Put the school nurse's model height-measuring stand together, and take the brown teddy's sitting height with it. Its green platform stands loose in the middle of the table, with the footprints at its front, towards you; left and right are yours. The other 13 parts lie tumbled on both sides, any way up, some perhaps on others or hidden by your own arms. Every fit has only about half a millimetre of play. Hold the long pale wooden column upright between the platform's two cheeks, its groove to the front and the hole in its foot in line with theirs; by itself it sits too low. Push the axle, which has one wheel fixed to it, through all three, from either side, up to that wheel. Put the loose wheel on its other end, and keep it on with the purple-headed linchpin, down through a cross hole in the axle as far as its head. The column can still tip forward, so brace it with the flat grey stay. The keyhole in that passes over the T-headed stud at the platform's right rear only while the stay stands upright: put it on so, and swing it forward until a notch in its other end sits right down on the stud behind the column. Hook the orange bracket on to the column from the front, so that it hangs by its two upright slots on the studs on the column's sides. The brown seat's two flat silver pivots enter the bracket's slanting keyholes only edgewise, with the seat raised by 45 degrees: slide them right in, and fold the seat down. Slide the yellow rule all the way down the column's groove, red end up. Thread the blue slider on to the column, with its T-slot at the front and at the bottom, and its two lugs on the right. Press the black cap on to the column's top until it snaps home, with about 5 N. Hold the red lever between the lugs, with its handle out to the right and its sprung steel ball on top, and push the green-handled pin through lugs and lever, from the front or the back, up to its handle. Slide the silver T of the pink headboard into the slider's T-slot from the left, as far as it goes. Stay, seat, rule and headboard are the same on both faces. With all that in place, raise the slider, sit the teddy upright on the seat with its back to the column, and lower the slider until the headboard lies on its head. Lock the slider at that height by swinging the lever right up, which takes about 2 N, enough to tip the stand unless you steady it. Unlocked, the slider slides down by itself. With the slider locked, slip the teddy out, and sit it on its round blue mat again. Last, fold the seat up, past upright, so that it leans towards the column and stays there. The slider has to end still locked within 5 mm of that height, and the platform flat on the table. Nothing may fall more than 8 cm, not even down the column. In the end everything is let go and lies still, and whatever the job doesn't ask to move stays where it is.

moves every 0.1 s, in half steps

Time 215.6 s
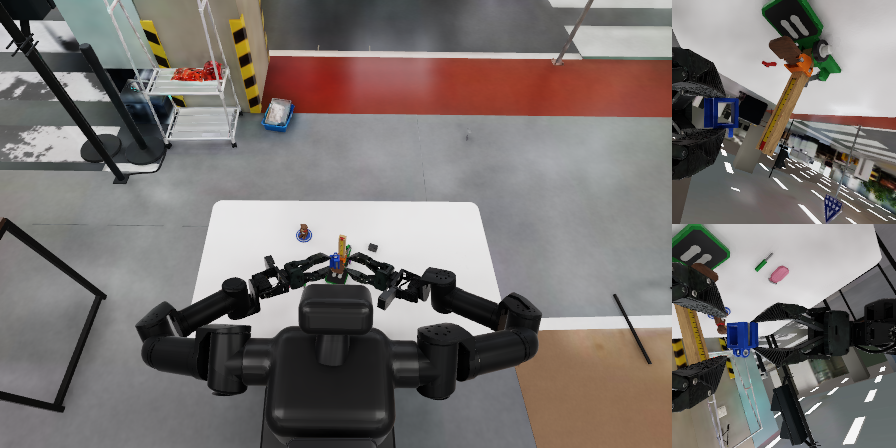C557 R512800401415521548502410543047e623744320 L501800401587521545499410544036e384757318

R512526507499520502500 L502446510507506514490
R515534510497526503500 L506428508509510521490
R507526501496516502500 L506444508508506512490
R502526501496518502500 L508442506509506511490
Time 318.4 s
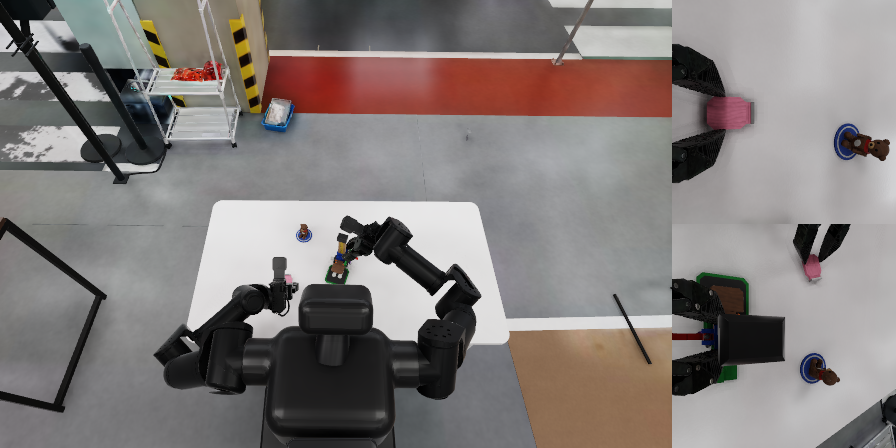C557 R511825423453586518530497595028e589760347 L455846399501584554600500500039e396774308

L500458506
L512446510500504500490
L540454521500510500490
L558468528502514501490
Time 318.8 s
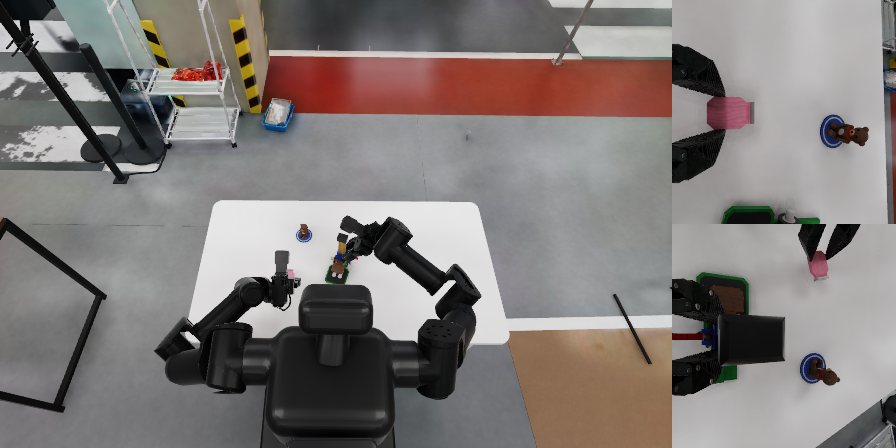C557 R511825423453586518530497595028e589760347 L460837401502584554600500495039e397774312

L547484519500510500490
L543488520500510500490
L553488527499512502490
L555486525500512500490
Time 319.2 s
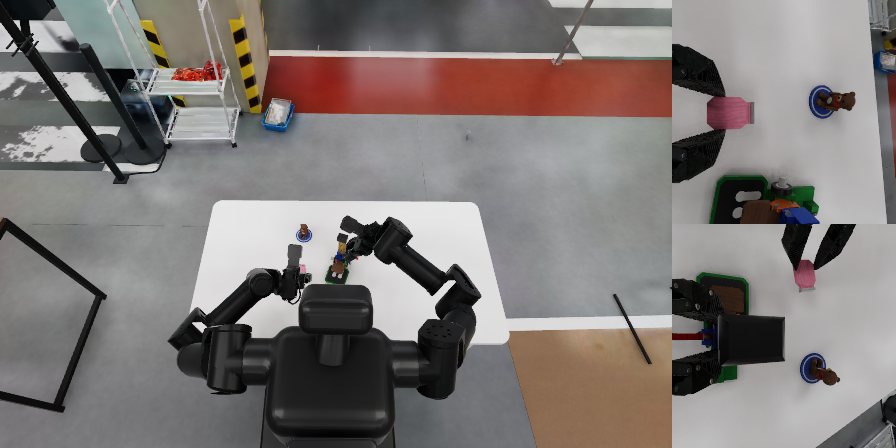C557 R511825423453586518530497595028e589760347 L471834405506584553599501487039e404776320

L553484527500512500490
L558484528499514502490
L553484527499512502490
L548486524499510502490
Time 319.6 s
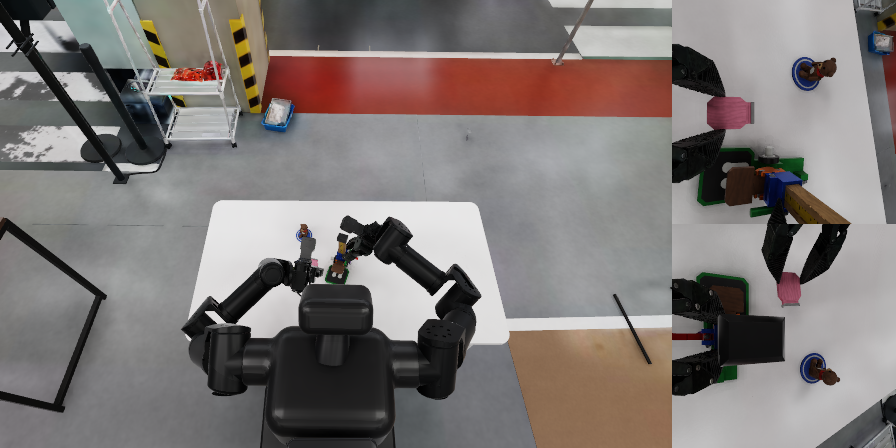C557 R511825423453586518530497595028e589760347 L482831410510585552598501479039e411777329

L546488523499510502490
L542488522500510500490
L527492515500506500490
L522496508499504502490
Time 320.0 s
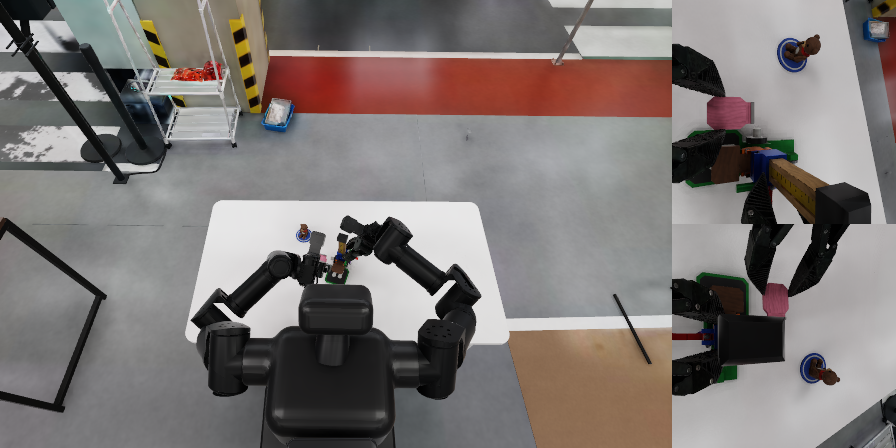C557 R511825423453586518530497595028e589760347 L489829414513585551596501473039e417776334

L522500505
L520500504500504500490
L516500503
L513500503
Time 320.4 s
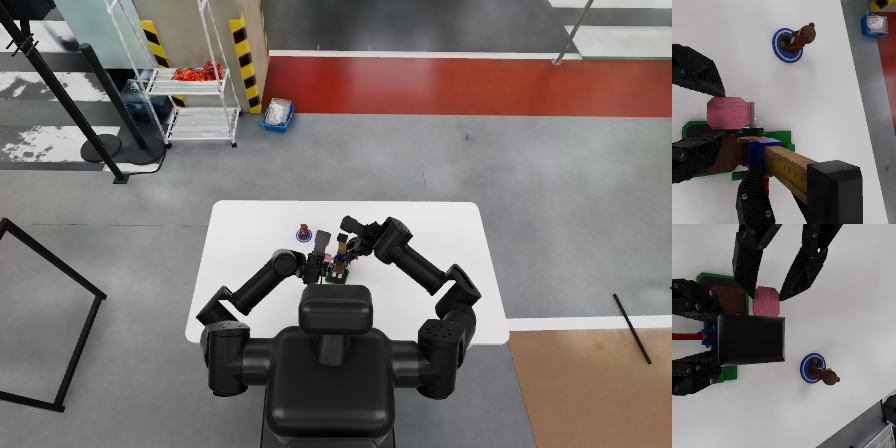C557 R511825423453586518530497595028e589760347 L493829414514585551596501471039e420776336

L509500502
L507502501
L510502498
L510504498
